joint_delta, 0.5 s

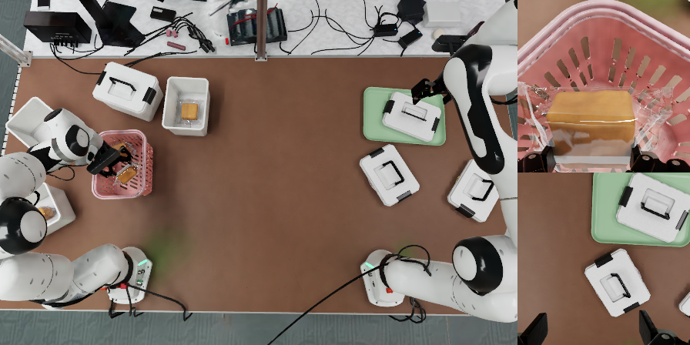R joints -6 0 7 -89 -1 85 2, 528 -516 477, -7 -1 -100, 0 -100 1, 89. L joints 32 10 -22 -138 -13 121 159, 380 551 102, -37 -32 -87, -66 75 0, 68. Camera 142 -3 1302, 19 0 -98, 1 -100 0

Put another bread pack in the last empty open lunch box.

R500500500500500500500501 L518463507599512358498499
